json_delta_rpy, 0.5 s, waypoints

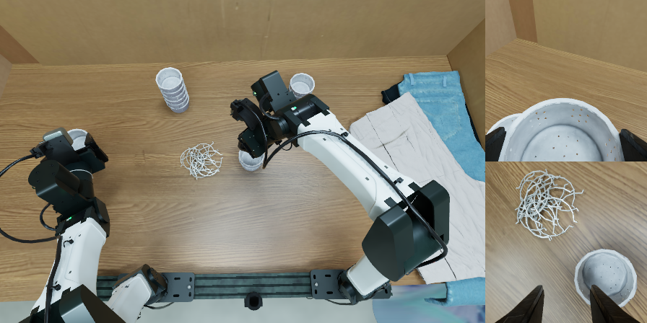R 349 12 167, 12 46 -88, 71 -66 -24, 31. L 342 435 195, 87 40 -30, 42 -91 0, 75. Camera 75 32 801, 33 -2 -94, -2 -100 1

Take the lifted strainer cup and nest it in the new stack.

{"right": {"position": {"x": -37.2, "y": 42.7, "z": 38.0}, "rotation": {"roll": -0.7, "pitch": 0.3, "yaw": -6.7}, "grip": 0.35}, "left": {"position": {"x": -22.3, "y": -119.6, "z": -20.0}, "rotation": {"roll": 0.3, "pitch": 2.4, "yaw": -34.8}, "grip": 0.66}}
